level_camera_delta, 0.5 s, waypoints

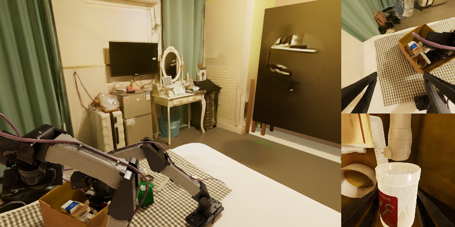R -286 700 739, 8 99 12, 46 -15 88, 61. L -414 410 530, -40 76 51, 86 13 49, 89. Camera 772, 0 32 95, 100 0 0

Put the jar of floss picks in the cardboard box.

R502521502501502499495 L500500500500500500501
